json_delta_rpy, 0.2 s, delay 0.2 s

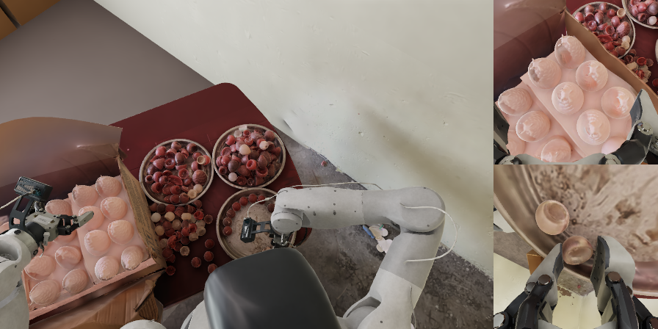R 279 -92 30, -16 9 -98, 95 -25 -17, 29. L 360 439 342, 75 -30 -58, -39 -92 -2, 126. Camera 43 17 1169, 42 -3 -91, -9 -100 -1

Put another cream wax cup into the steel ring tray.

{"right": {"position": {"x": -0.1, "y": -0.6, "z": -0.1}, "grip": 0.35}}
